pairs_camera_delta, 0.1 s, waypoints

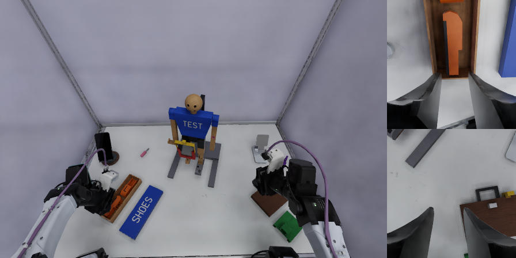R 249 191 679, -32 -16 94, 92 -28 27, 40. L -365 319 742, 17 36 92, 91 30 -29, 34. Camera 836, 0 -69 -72

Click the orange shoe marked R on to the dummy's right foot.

R: position x=+0 y=+0 z=+0 rotation rx=-0.4 ry=-0.1 rz=-0.2 grip=+1 | L: position x=-1 y=+1 z=+3 rotation rx=-0.5 ry=+0.3 rz=+0.0 grip=-5
